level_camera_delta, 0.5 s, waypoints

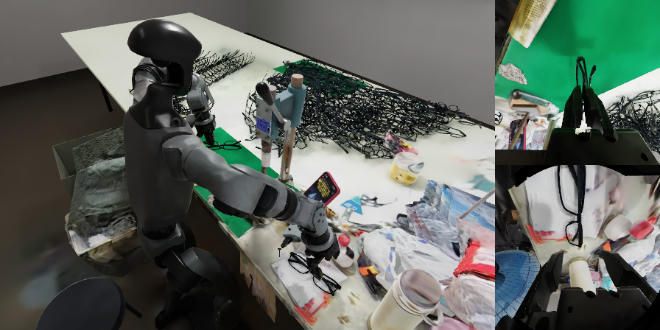R 180 586 332, 34 93 -11, 69 -17 70, 59. L -124 572 787, 20 98 1, 7 -3 100, 3. Camera 665, 0 65 76, 100 0 0

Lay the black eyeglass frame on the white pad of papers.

R500500500500500500501 L539492371448513529497
